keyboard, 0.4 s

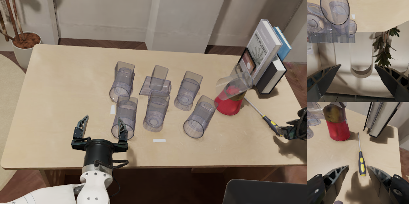R 611 773 570, -19 76 63, 88 -15 45, 53. L -52 650 449, -4 0 100, -100 -1 -4, 83. Camera 851, 11 77 63, 99 -14 0

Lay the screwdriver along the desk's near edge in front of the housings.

R> d9 f6 w2 k4 q2 l2 x1
